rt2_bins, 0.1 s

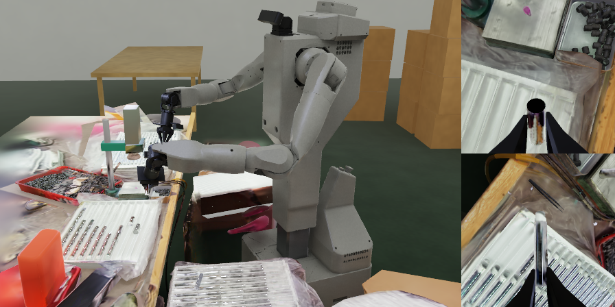R 566 -240 150, 22 21 -95, 88 38 29, 10. L 704 98 98, 11 -56 -82, -99 2 -16, 16. Camera 950 1770 840, -31 -89 -34, -94 33 0

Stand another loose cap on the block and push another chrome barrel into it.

0 131 134 133 116 117 145 240 125 116 128 107 132 133 224
